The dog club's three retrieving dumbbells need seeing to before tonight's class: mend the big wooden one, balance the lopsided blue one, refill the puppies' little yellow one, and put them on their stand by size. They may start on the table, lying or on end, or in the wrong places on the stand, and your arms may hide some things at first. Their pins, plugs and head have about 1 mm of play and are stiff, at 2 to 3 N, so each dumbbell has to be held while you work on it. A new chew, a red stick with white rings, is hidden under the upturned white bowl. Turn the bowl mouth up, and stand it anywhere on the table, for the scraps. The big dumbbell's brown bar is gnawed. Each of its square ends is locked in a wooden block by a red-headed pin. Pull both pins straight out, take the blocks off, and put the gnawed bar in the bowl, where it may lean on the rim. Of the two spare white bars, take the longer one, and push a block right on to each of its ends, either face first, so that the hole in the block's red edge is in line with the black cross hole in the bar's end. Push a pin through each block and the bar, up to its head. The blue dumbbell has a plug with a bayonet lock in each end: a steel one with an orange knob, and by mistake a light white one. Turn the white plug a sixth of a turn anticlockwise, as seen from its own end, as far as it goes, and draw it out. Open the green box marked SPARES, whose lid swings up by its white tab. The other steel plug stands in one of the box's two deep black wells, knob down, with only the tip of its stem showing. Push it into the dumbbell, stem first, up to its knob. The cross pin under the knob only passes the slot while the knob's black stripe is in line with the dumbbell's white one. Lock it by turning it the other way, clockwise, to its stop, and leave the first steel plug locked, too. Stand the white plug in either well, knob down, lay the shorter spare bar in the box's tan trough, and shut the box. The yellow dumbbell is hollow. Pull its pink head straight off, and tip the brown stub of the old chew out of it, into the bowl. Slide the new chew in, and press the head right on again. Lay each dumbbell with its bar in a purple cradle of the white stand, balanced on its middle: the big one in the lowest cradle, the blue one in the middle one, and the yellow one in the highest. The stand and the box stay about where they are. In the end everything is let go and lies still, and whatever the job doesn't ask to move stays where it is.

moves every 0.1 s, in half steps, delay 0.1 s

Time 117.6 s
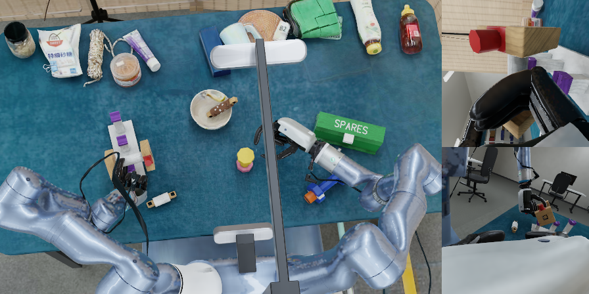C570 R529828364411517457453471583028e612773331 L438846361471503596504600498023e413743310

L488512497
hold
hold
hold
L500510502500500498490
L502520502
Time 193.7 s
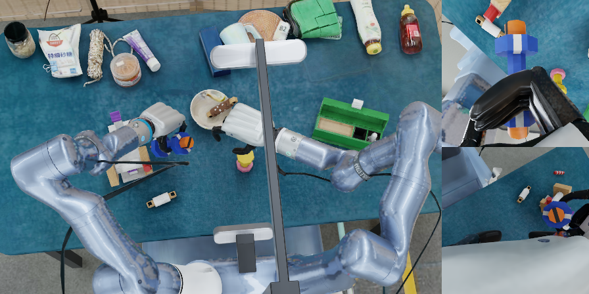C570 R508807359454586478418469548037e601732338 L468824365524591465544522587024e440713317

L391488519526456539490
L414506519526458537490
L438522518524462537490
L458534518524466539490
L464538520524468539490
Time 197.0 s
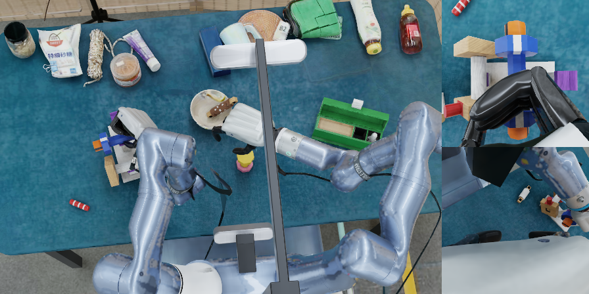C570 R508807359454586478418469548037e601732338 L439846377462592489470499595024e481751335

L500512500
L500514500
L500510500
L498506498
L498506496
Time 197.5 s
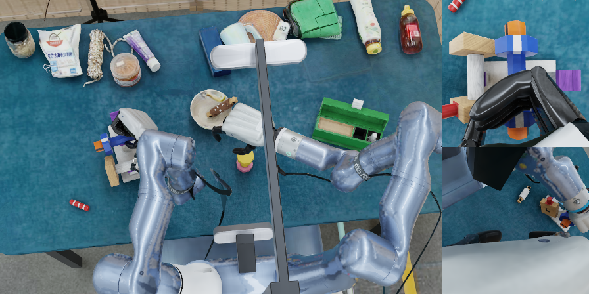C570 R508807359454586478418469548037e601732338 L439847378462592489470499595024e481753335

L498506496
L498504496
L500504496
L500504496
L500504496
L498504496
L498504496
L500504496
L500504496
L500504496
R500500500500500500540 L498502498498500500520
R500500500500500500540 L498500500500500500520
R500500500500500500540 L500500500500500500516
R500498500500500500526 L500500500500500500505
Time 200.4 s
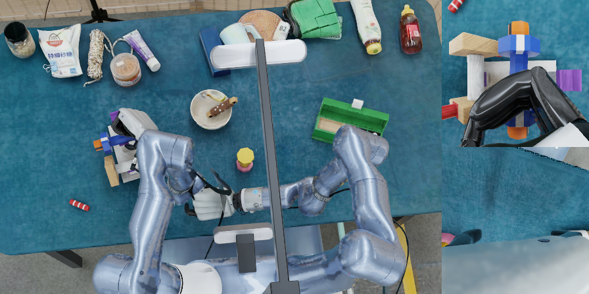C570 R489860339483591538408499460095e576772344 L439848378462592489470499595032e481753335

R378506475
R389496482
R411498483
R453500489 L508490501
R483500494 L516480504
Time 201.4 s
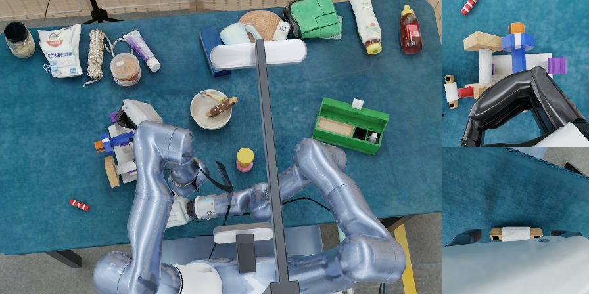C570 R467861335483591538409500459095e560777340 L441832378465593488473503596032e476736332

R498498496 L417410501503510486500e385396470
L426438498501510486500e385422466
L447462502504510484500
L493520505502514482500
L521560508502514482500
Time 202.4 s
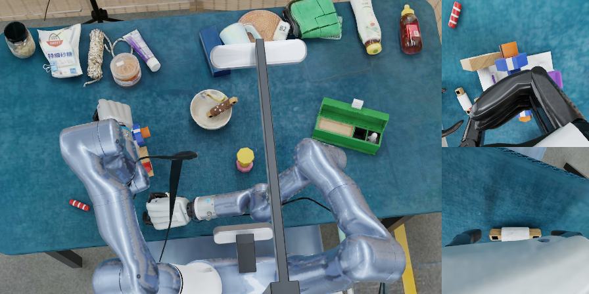C570 R466861335482591538409500459095e560777340 L433836377487599491490508599032e450730331

L503492508
L503492508
L503492508
L503492508
L501492508
L501494506
L500496504
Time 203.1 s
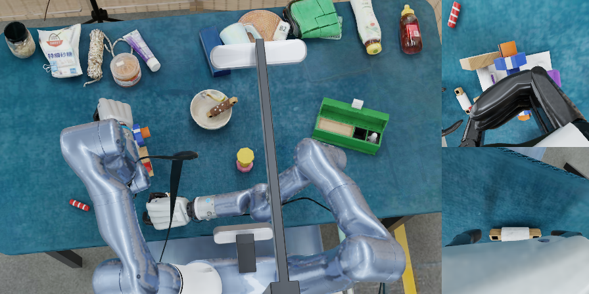C570 R466861335482591538409500459095e560777340 L433835378487599492490507599032e450729331

L500496504
L500496504
L500496504
L500496504
L500498504
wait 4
R495510508
R493516513500502500500
R495518513
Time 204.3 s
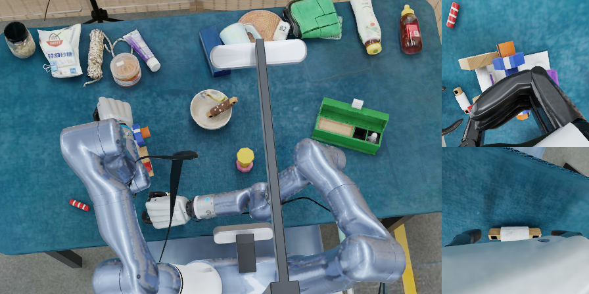C570 R465862337482591538409500459095e559778339 L433835379486599492490507599032e450729331

R497516508
R497514508
R497512508
R497512506
R497512506
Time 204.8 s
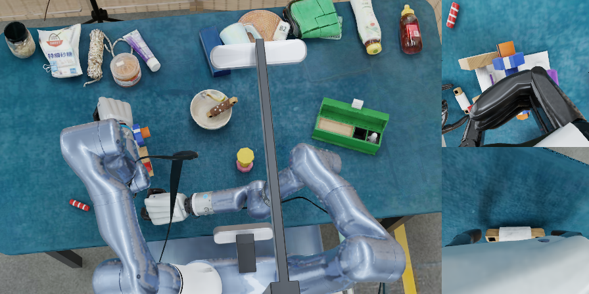C570 R464865339483591538408500460095e557780338 L433835379486599492491507599032e450729331

R497512506502502500500
R498508504
R500504498
hold
hold
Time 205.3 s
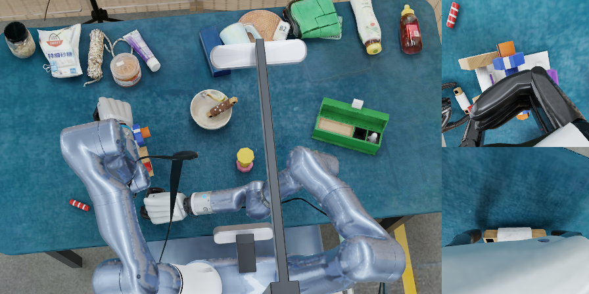C570 R464866340483590540408500460095e556781337 L433835379486599492491507599033e450729331

hold
hold
R500502500498500500460
R500502500498500500460
R500502500502498500460
R500502498502498500460
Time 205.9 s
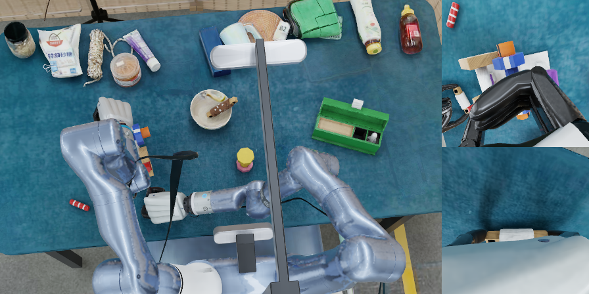C570 R464866340483590539408499460083e556781337 L433835379486599492491507599033e450729331

R500502498500500498460
hold
hold
R504482502
R506464503
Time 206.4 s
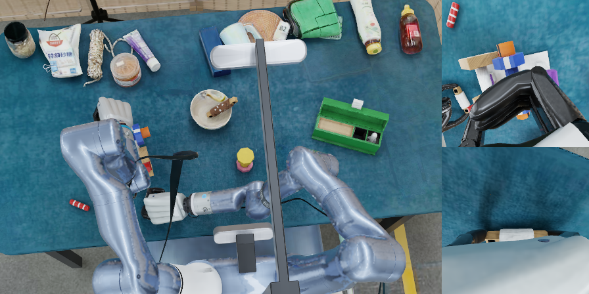C570 R464866339484591539408501460083e558779338 L433835379486599492491507599033e450729331

R522448520500506504490
R543444533502510504490
R571450554502518504490
R586456563499522506490
R595462568501522506490
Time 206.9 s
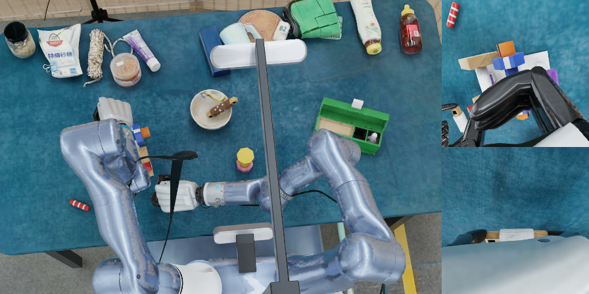C570 R477853349484590542405497470083e571772343 L433835379486599492491507599033e450729331

R595462568504522504490
R594462566504522504490
R596462566501522506490
R600470561502520504490
R606476560504518502490
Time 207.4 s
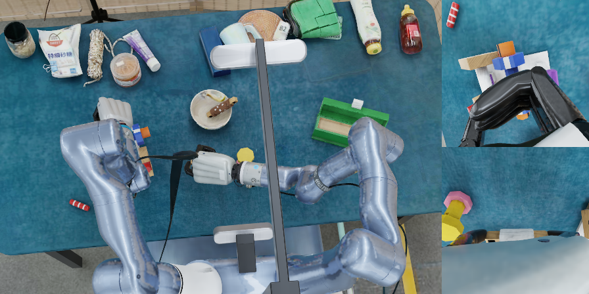C570 R500844365488588546401493488083e590764344 L433835379486599492491507599033e450729331

R609486552502518500490
R613488550502518498490
R614490548502516498490
R613490550502516498490
R616492548502518498490
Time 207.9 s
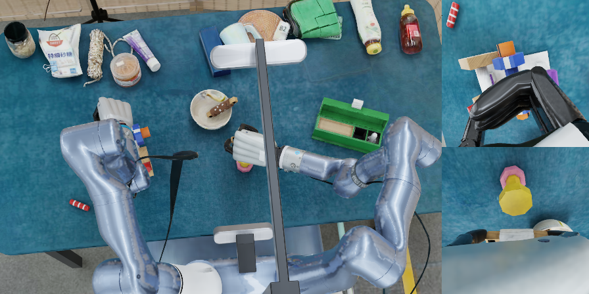C570 R527840377495588547400493502083e605757340 L433835379486599492491507599033e450729331

R616492546502518498490
R619502539500516496490
R619510533498514496490
R622516529499514494490
R622516527499512494490
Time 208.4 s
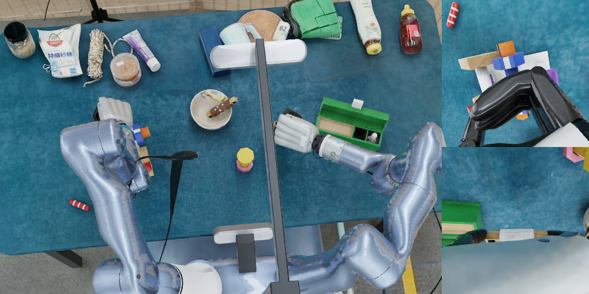C570 R556841386503589546402495516083e614753334 L433835379486599492491507599033e450729331

R620518525497512494490
R620518525497512494490
R600514521497512494490
R583512517499508494490
R542506506
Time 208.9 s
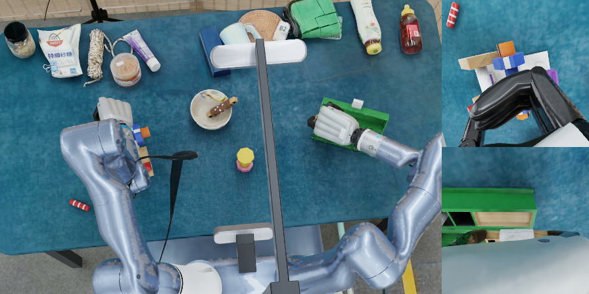C570 R582845391511590542404499527083e619754330 L433835379486599492491507599033e450729331

R516504502
R498502496
hold
hold
R502512498502500502490
R502522496
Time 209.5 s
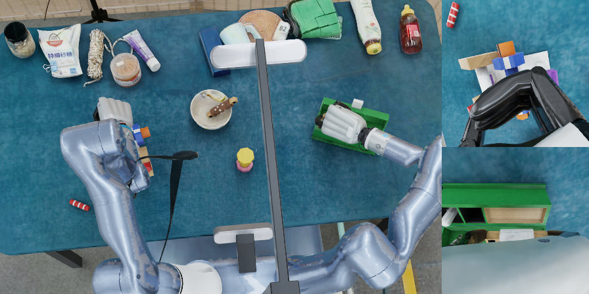C570 R584846391511590542404499527083e619755329 L433835379486599492491507599033e450729331

R500518496
R498512500502498500490
R500512502
R500516500
R500516500
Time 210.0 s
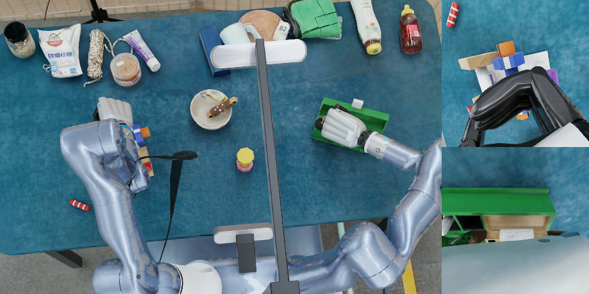C570 R584850391511589543404499526083e619760329 L433835379486599492491507599033e450729331

R500514498
R500514498
R498512500
R498506500
hold
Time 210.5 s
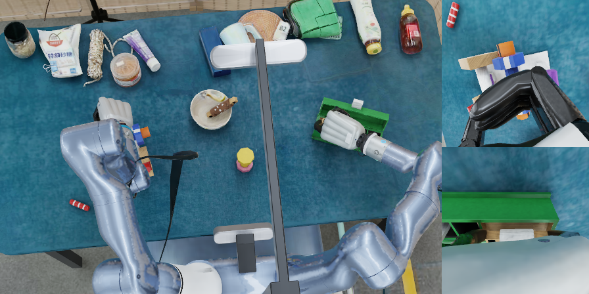C570 R584853391511589543403499526083e619763329 L433835379486599492491507599033e450729331

hold
hold
R500500500500498500518
R500500500500498500518
R500500500500500500513
hold
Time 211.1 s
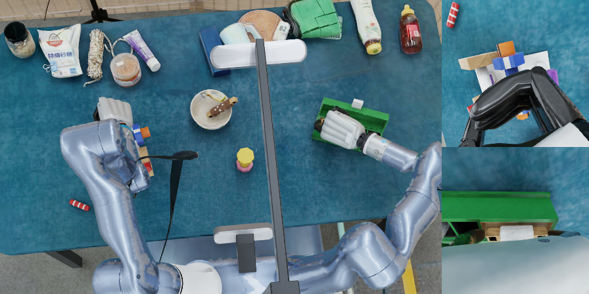C570 R584853391510589544403499526088e619763329 L433835379486599492491507599033e450729331

hold
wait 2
R494484483498502502500
R485464470496504502500
R467442474487516509500
R452430483479526512500
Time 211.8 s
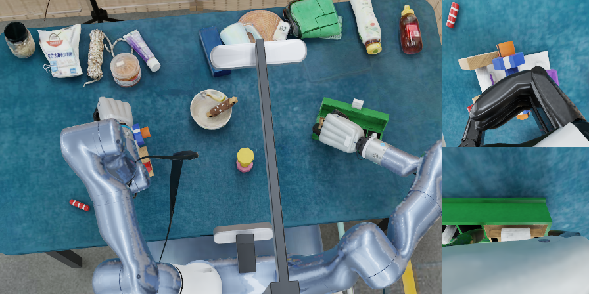C570 R581848386511592539405498531088e620754328 L433835379486599492491507599033e450729331

R440426496472534517500
R437430505468540519500
R456448517464546520500
R473462523459546522500
R504480535459548522500
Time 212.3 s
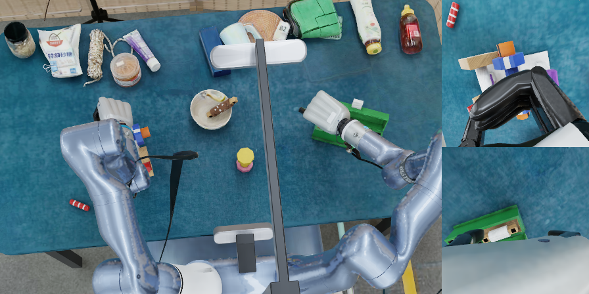C570 R570834388502600504424499565088e616736329 L433835379486599492491507599033e450729331

R519488544460550520500
R531494550460552518500
R529492551460550520500
R539498548460550520500
R555506546462550518500
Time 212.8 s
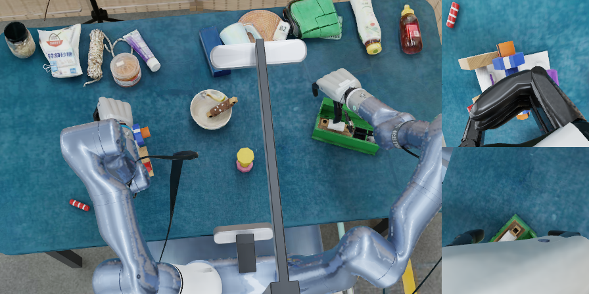C570 R576833399475592471460518590089e614733330 L433835379486599492491507599033e450729331

R579520537460550518500
R591526532459550522500
R578526522465546522500
R562524519472538519500
R533512512485520510500
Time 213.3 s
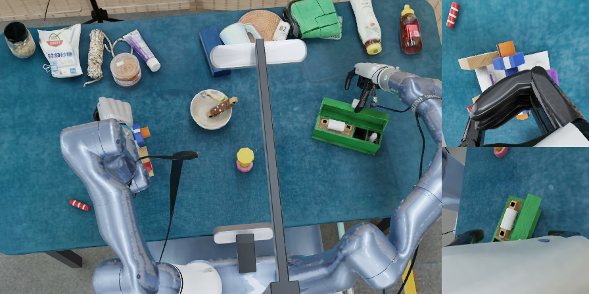C570 R596838405449575458491544590089e619750329 L433835379486599492491507599033e450729331

R505502507495508506500
R494498503
R498498504
hold
R498498504
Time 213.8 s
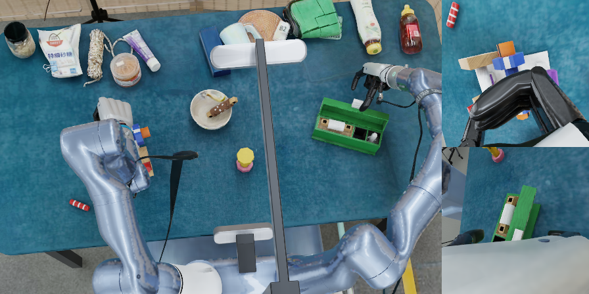C570 R597839406446573459493545589089e617753331 L433835379486599492491507599033e450729331

hold
hold
hold
hold
R500500500500500500460
R500500500500500500460
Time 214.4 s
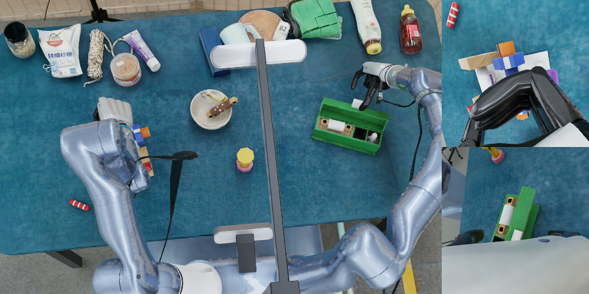C570 R597839406446573459493545589072e617753332 L433835379486599492491507599033e450729331

R500500500500500500479
hold
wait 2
R496514496
R495528491
R496530479508498497500
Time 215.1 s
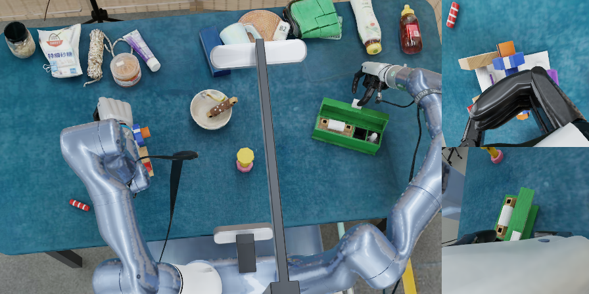C570 R596841406445573459493545589051e618752330 L433835379486599492491507599033e450729331

R501522476515496494500
R503504470525494489500
R503492470534494487500
R498496466532490487500
R505496476519494488500
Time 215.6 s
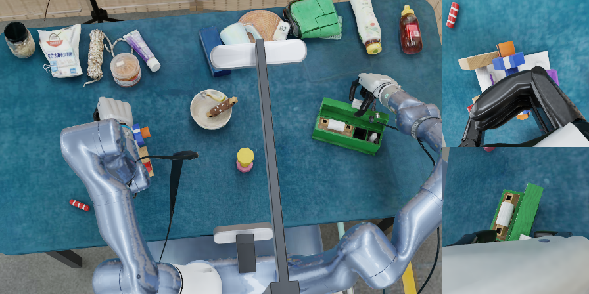C570 R594843400452584474492525597051e621743327 L433835379486599492491507599033e450729331

R506494481523498488500
R500498478531500489500
R491506471533502489500
R489510471533502489500
R487512468533502491500
